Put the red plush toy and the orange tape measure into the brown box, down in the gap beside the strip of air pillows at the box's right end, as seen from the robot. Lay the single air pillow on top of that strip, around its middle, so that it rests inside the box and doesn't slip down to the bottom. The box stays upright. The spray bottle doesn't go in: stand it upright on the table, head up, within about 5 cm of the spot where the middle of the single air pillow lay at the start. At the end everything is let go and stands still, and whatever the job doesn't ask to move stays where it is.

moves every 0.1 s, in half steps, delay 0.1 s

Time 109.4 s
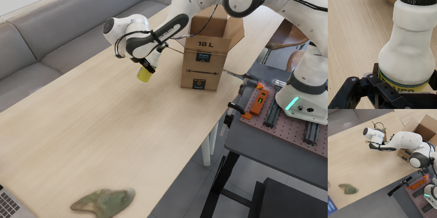C549 R485683478544583535556506417068e565580438

R503474533519454463490
R504472527521456464490
R504472522524458463490
R507470522527458465490
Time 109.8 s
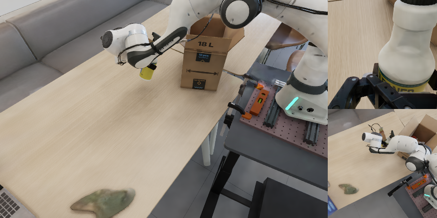C549 R485683486545571554573505432068e563585434

R509470522530458464490
R513472523532460465490
R515474523533460467490
R515484523531462471490
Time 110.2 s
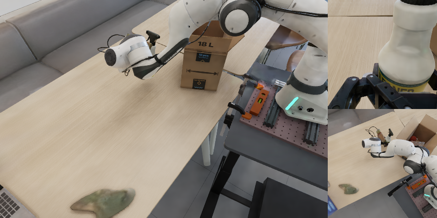C549 R485682492541555573585505448068e561587430

R515492523527464474490
R514506516519476481490
R513520509512486486490
R510528498505494491490
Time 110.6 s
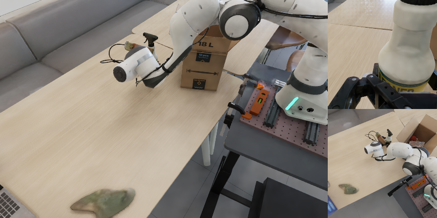C549 R486685497534541585593502462068e561588428

R505528494504496493490
R500524491
R494508490
R492504489
